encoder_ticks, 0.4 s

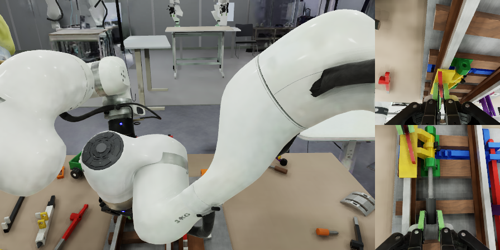R joints 33 22 23 -112 -55 140 92, 438 111 43, 51 2 -86, 6 -100 1, 16. L joints -44 47 45 -67 -42 75 -15, 573 156 74, -48 -15 -86, 29 -96 0, 5. Camera -108 -34 557, 90 1 -43, 1 -100 -1
2429,2296,2305,769,1425,3638,3097,16,1552,2588,2562,1283,1566,2897,1873,5

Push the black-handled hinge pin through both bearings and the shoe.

2426,2306,2300,784,1426,3639,3086,0,1552,2588,2562,1283,1566,2897,1873,0
